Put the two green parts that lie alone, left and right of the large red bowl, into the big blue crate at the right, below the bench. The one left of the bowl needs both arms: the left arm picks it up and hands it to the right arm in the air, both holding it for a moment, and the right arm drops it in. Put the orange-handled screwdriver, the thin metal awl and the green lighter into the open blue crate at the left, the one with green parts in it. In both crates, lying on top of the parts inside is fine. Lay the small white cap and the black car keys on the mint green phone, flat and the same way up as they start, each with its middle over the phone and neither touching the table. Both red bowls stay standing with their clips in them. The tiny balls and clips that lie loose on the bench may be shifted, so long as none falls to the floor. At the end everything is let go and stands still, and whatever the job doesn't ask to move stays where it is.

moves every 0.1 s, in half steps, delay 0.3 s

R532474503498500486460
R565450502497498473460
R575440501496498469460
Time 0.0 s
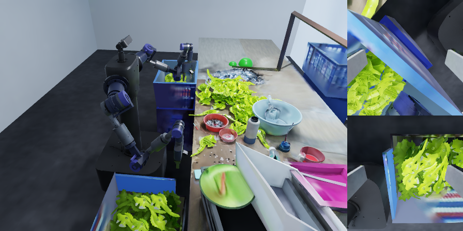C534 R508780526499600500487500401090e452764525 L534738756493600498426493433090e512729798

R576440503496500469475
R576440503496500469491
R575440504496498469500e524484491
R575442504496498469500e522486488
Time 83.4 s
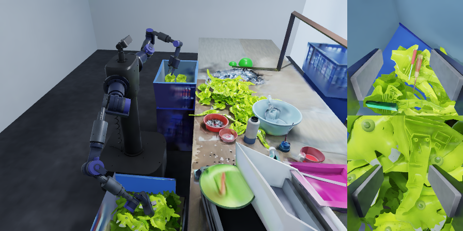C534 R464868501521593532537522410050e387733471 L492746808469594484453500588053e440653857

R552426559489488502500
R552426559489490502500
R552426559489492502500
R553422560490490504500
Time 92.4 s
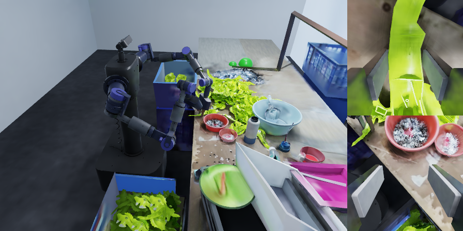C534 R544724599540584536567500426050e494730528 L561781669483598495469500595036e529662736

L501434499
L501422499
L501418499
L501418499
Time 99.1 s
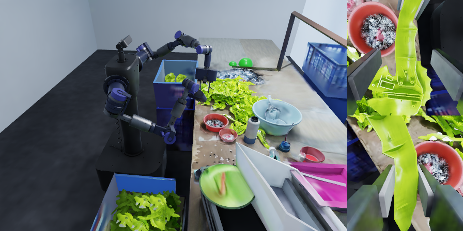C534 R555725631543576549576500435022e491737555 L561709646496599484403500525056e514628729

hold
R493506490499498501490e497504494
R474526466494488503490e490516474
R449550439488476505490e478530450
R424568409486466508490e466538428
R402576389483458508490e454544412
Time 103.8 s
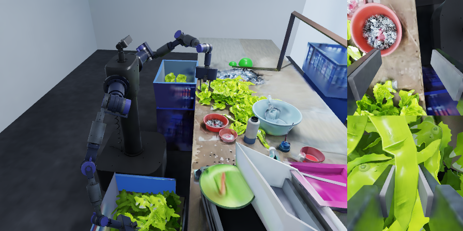C534 R444880465559577524539499408022e375748492 L561708646496599483403500525056e514627729

R500498500500500500529
R500496500500500500529
R500486500500500500518
R500478500
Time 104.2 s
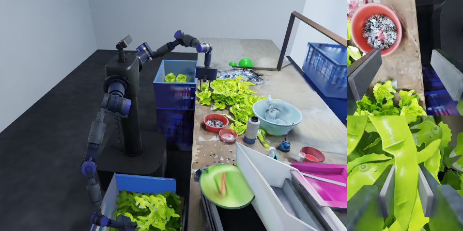C534 R444880465559577524539499408027e375748492 L561708646496599483403500525056e514627729

R497448500e449458490
R499418499e431432482
R494400497
R493398498
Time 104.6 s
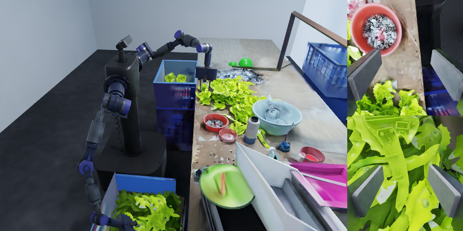C534 R444876466559577524539499408050e371743490 L561708646496599483403500525056e514627729

R492442500
R494486497
hold
hold
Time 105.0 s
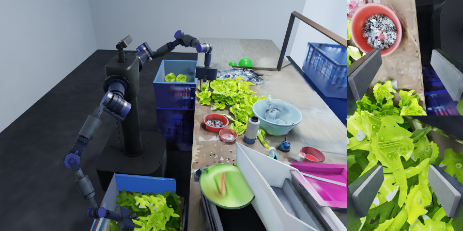C534 R444857465559577524539499408050e359728485 L561708646496599483403500525056e514627729

hold
hold
hold
hold
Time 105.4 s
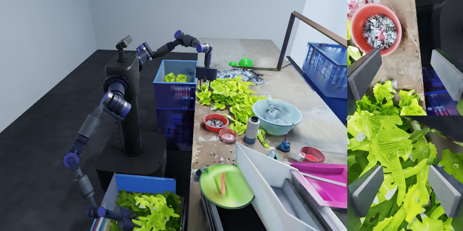C534 R444855465559577524539498408050e358727484 L561708646496599483403500525056e514627729

hold
hold
hold
hold
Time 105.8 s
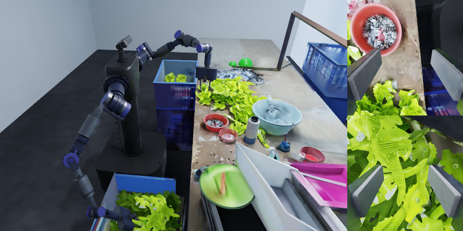C534 R444855465559577524539498408050e358727484 L561708646496599483403500525056e514627729

hold
hold
hold
hold
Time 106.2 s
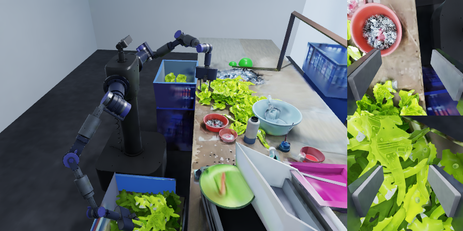C534 R444855465559577524539498408050e358727484 L561708646496599483403500525056e514627729

done
